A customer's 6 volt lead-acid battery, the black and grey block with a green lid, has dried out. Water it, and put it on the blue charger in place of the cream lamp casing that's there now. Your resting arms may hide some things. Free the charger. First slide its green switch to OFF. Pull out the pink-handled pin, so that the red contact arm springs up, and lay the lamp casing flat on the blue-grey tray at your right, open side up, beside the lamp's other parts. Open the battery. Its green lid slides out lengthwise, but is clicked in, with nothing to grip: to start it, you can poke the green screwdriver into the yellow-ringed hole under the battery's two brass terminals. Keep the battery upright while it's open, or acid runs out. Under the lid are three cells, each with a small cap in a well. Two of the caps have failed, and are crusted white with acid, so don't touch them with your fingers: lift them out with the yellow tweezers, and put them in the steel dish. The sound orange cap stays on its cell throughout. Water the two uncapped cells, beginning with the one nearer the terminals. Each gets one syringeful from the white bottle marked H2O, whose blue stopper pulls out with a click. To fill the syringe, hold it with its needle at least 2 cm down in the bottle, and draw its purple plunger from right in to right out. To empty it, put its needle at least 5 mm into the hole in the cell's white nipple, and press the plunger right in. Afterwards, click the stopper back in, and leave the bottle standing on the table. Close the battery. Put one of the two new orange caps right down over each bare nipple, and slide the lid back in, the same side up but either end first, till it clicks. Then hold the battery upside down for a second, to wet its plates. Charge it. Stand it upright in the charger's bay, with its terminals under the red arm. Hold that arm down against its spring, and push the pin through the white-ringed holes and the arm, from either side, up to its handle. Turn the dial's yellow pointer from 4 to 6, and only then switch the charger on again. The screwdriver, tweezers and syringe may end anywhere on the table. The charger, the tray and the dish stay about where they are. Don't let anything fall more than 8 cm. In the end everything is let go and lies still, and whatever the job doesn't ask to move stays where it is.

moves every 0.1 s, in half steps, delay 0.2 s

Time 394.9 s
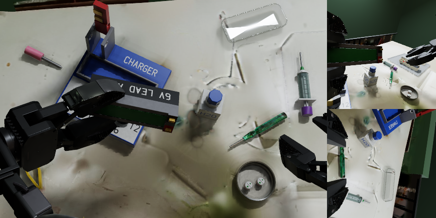C571 R573686304465564568588499547059e634583214 L498667306583534545479592468040e398642207

R497502496 L500492500590538549490
L502494500590538549490
L502494500589538547490
L504494499589538547490e469466517
L504494499590538549490e469464518
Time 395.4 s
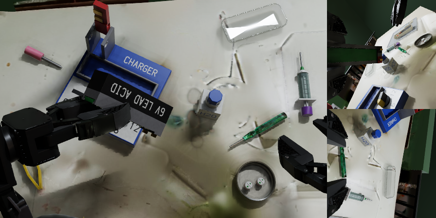C571 R573686303467564569590499544059e634584214 L497668306582535545444565551040e391636214

L505494497590538549490
L506484499555522520490
L504476501523506491490
L500470508514500477490
L498466511514500471490
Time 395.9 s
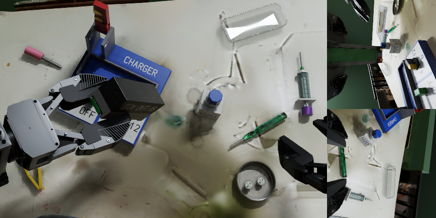C571 R573686303467564569590499544059e634584214 L498665306583531545452501588040e386630216

L499460515518498468490
L497460515518498468490
L496460513516498468490
L497460515516498468490
L498460513518498468490
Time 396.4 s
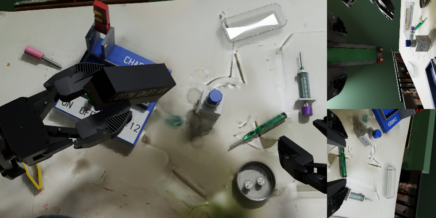C571 R573686303467564569590499544059e634584214 L498656308588502547453500588040e392636211

L500460512518498468490
L499458515518498468490
L499460515516498470490
L498472513510498480490
L498478511507498484490
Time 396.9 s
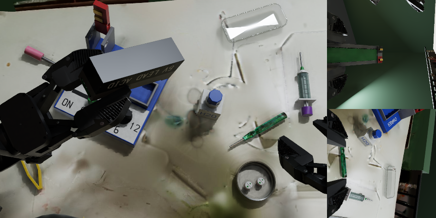C571 R573686303467564569590499544059e634584214 L498646311584471545453500588040e404647211

L498476509509498484490
L500474508509500484490
L500480508507500484490
L497486507504498491490
L499486506504498491490
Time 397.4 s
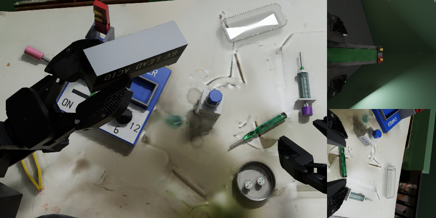C571 R573686303467564569590499544059e634584214 L498641312579456543453500588040e413652213

L497482507506500489490
L499480506507500486490
L499486506506498491490
L499492504
L498494502
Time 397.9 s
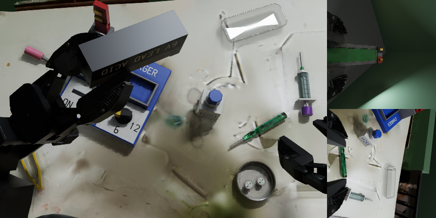C571 R573686303467564569590499544059e634584214 L498638313575448540453500588040e418654215

L498496502
L498496502
L498496502
L498494502
L498494502
L498496500
L498496500
L498496502
L498496502
L498496500
L498496500
L498496500
L498496500
L498496500
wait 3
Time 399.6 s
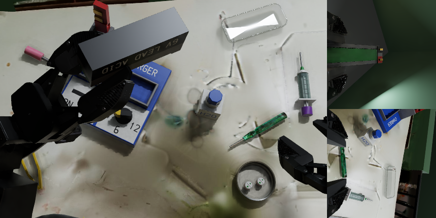C571 R573686303467564569590499544059e634584214 L498637313574446540452500588040e418654215

hold
L500510498495500507490
L501520496491500516490
L502534491487502525490
L502538487486502529490
L501540485484500532490
L501542485484500534490
L501542485482502534490
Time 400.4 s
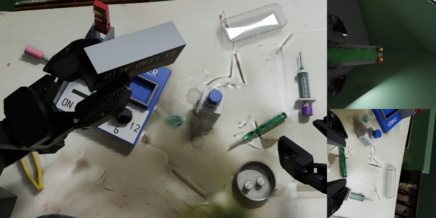C571 R573686303467564569590499544059e634584214 L498644312582464546452501588040e408649212

L501540485482502532490
L501538485484502532490
L501540485484502532490
L500540488484502534490
L500538488484502532490
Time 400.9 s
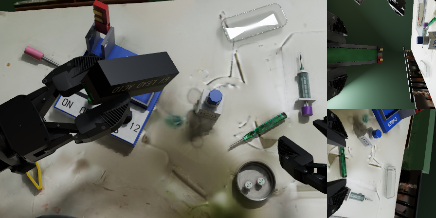C571 R573686303467564569590499544059e634584214 L498654310587497548452501587040e394639211

L500534490486500531490
L500532490486500531490
L500526490487502525490
L500520492490502520490
L502510498457486490490
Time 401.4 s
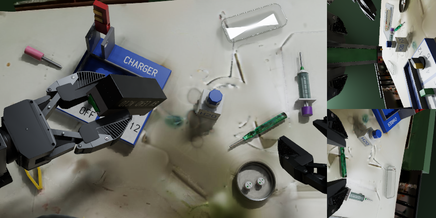C571 R573686303467564569590499544059e634584214 L498665307584528547451501587040e387631214

L502500500425470462490
L500496502415464452490
L495502505413464452490
L495502505413462452490
L497500505412462450490e522522487
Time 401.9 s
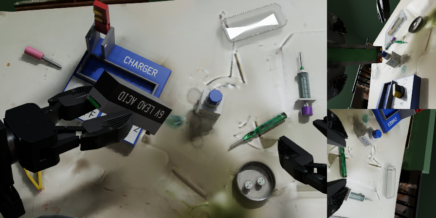C571 R573686303467564569590499544059e634584214 L498667306582535544443554562040e389634215

L500500500410464451490e519518484
L498504500410464451490
L500502500412464450490
L500504500412462450490
L502502498412462448490
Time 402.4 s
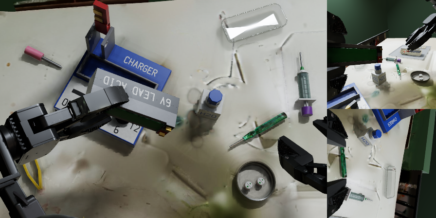C571 R573686303467564569590499544059e634584214 L498667306582535544470594481040e396640210

L505498495412464448490
L504496497412464448490e547524462
L504492499412462450490e553526469
L504494497414464450490
L505490497416464450490
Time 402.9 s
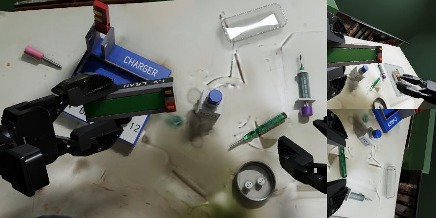C571 R573686303467564569590499544059e634584214 L497668306582535545525549417040e408647200

L513504502449468471490
L523512503482474493490
L538532498491472506490
L548542494489468506490e545508479
L558540492489468506490e549508482
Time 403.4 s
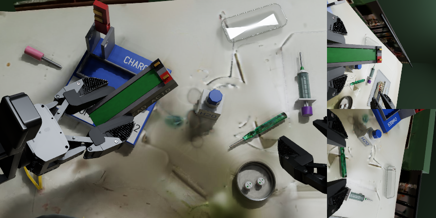C571 R573686303467564569590499544059e634584214 L499671307576538553557498418040e423653195

L557542490489468506490
L560538492489466506490
L558542492487466507490e570506494
L556544493489466506490e566504501
L554544495489468506490
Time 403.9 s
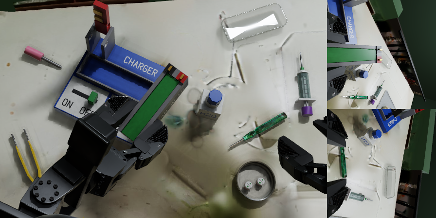C571 R573686303467564569590499544059e634584214 L510683306552550569581496442040e439655190

L554548495489468506490
L546548497489468506490e530510539
L532530498495482503490e500512541
L523522503496486503490
L513528505495480505490
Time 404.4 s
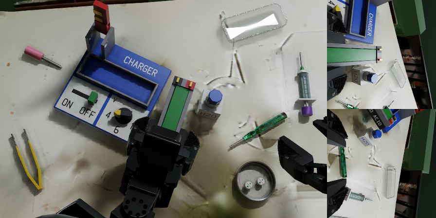C571 R573686303467564569590499544059e634584214 L520696305527560575595497468040e452656193

L519528502495482503490
L515520505498490502490
L507516505
L505514503500496500490e484506524
L503506504e477506529
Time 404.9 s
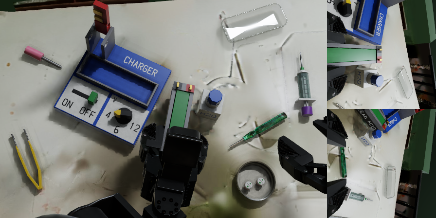C571 R573686303467564569590499544059e634584214 L523702305515564575598499481040e453658200

L501506504
L501506506
L502512502e477504525
L502512502e472504532
L499508504
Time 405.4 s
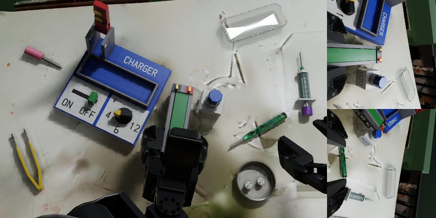C571 R573686303467564569590499544059e634584214 L523705305514565575599499483040e450658204

L498506502502500502515
L500506500500500502515
L498504500500500502512
L498504500500500502506
hold
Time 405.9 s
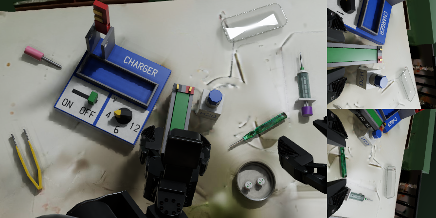C571 R573686303467564569590499544059e634584214 L523706305514564576598499483050e447659208

hold
hold
hold
hold
hold
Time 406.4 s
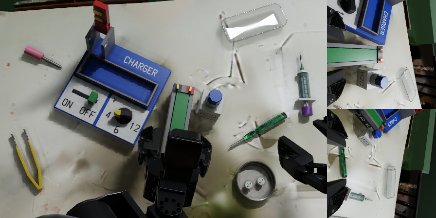C571 R573686303467564569590499544059e634584214 L523706305514564576598499483053e447659208

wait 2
L500474500
L500448500
L495436507498512502500
L484444513495524507500e457502562
L461454528496530513500e438498586
L449460541497534515500
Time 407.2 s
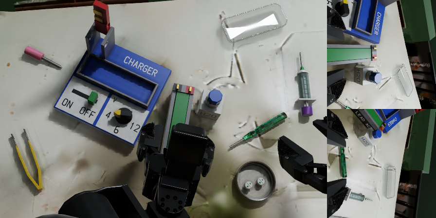C571 R573686303467564569590499544059e634584214 L523699305517566573597502477053e446659211

L445468542495536513500
L443472542495534513500
L439478543495534515474
L441482542495534515474e417448603
L438486545495534515479e405430605
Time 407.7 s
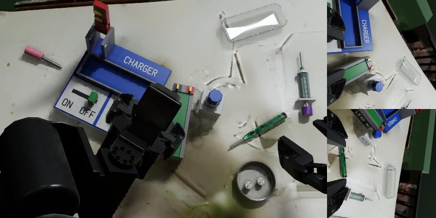C571 R573686303467564569590499544059e634584214 L511692311529573561584510447051e431655231

L437490543495536517491
L439490541495536517500
L438494539495536517500
R476504503500510500500 L435496542495534517500e430392567
R452508504500518500500 L437498539495534517500e442392559
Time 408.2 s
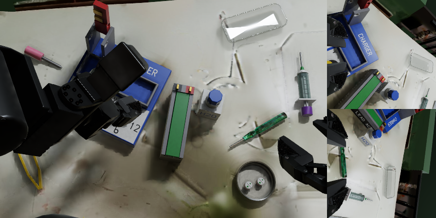C571 R573686303467564569590499544059e634584215 L497690320538581545561515422028e412638253

R424508499498518502494 L440498539497532517500
R424510497496520501494 L449500533497528515500
R428508498498520502495 L458502525496524513500
R426508497498520502500 L458504525496522513500
R426510497498522502500 L456504523496524511500
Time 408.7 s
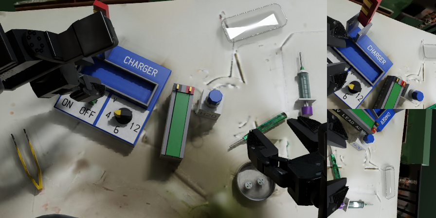C571 R561688305480564574596498528055e633594225 L485690328538588530535516408028e400617265

R424506499498520502500 L458504523496522511500
R429510500498520502500 L456506525496522511500
R429510504500522502500e441588553 L460506524496524511500
R431512504498522500500e435588542 L458506523496522511500
R433518503498522500500 L458508523494524511500
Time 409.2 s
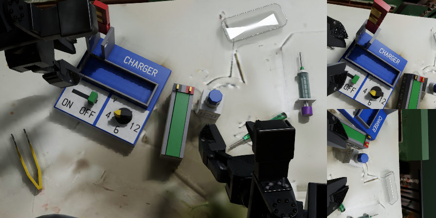C571 R543689305494564576600499509054e623612243 L475691333535592518513515402028e398607268

R432522506500522502500 L458510525494526511500
R438524504500522502500 L462510524496522511500
R456536503500520500500 L456514525495526513500
R470544502500520500500 L454518526493530514500
R491540496496516499500 L466514521496520511500
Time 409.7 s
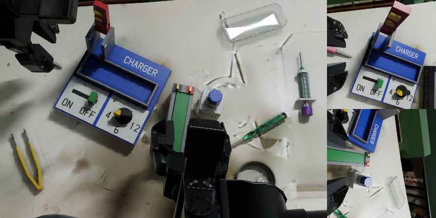C571 R526693306508564577600500490054e605632251 L465693339529595507489510401028e400602272

R504520497496508501500 L475514515498516509500
R507504503 L480516510495520507500
L474518513495518507500
Re498510480 L480514512497514507500
Re497512474 L489508506499508504500
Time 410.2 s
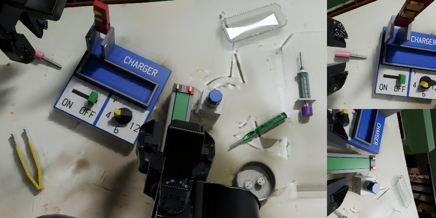C571 R523698306514565575598500483054e597644241 L457697344521598498470505405028e405602275

R502502498 L495510503498506502500
L496512501496508503500
L496516499497508505500
Re495510476 L496516499497508505500
Re494512473 L496516499497508505500
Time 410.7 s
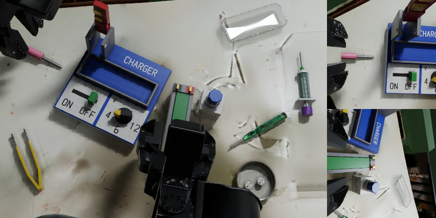C571 R523699306514565575598500482054e597645238 L454700346518598495462503407028e409602278

R502502498 L496514499498506502500
L499510496
L499506496
L502504498
L502504498
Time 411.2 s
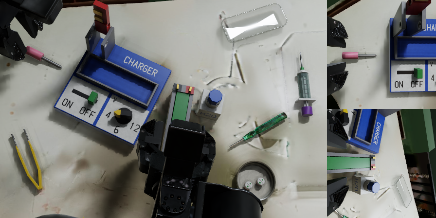C571 R523699306514565575598500482054e596646235 L453702346515599494458501409028e412604279

hold
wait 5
R500514498
R500526498
R502530498
R502522498e491512473
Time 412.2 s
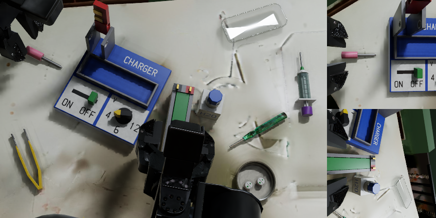C571 R523700306513564575598500483054e596647234 L453703346515599493458501409028e412604279

R502518498e491514467
R505520497
R506518499
R502516500
R502516500e491510477
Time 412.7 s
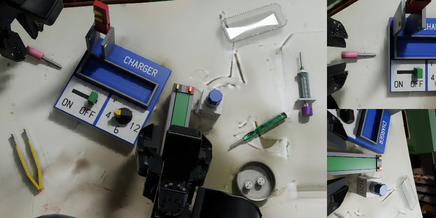C571 R523705306513565575598500483054e594649229 L453703346515599493458501409028e412604279

R502514500e491510473
R505510497500500498474
R504502499500500498474
R502502500500500500479
R502502500500500500489
